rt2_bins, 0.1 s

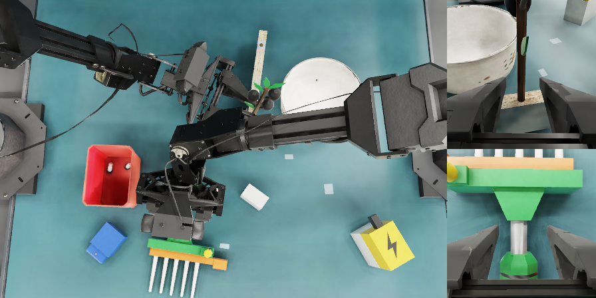R -140 90 35, -54 10 -83, 14 99 3, 47. L 60 -38 74, -35 -91 -21, -93 35 2, 31. Camera -158 7 791, 20 0 -98, 1 -100 0

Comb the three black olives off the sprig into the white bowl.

0 128 128 127 128 128 128 61 128 127 128 128 128 128 133
